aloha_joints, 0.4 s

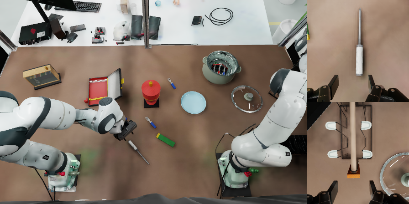R joints -14 31 -30 -85 17 112 87, 549 -961 237, 0 0 -100, -70 71 0, 60. L joints -15 1 -51 -152 -39 152 107, 151 127 90, -25 -22 -94, -68 73 2, 57. Camera -150 -28 1208, 44 -1 -90, -1 -100 0
[-0.256, 0.021, -0.886, -2.655, -0.681, 2.661, 1.872, 0.65, -0.246, 0.534, -0.532, -1.481, 0.291, 1.951, 1.522, 0.68]

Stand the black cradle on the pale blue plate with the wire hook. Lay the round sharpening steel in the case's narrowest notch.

[-0.281, 0.030, -0.916, -2.676, -0.753, 2.701, 1.913, 0.64, -0.246, 0.534, -0.532, -1.481, 0.291, 1.951, 1.522, 0.68]
